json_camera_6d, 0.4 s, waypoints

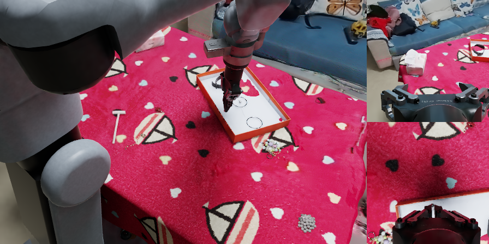R 127 -39 1017, -6 68 73, -21 -73 66, 6. L -351 -307 1025, 67 5 74, 55 63 -54, 102. Camera 780, 0 -68 -73
{"right": {"position": [0.127, -0.039, 1.017], "rotation": [-0.977, 0.111, -0.183, -0.205, -0.726, 0.656], "gripper": 0.006}, "left": {"position": [-0.351, -0.307, 1.025], "rotation": [0.500, -0.771, -0.394, 0.550, 0.635, -0.543], "gripper": 0.102}}

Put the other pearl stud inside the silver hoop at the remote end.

{"right": {"position": [0.189, -0.029, 1.023], "rotation": [-0.884, 0.332, -0.328, -0.467, -0.652, 0.597], "gripper": 0.000}, "left": {"position": [-0.351, -0.307, 1.025], "rotation": [0.500, -0.771, -0.394, 0.550, 0.635, -0.543], "gripper": 0.102}}
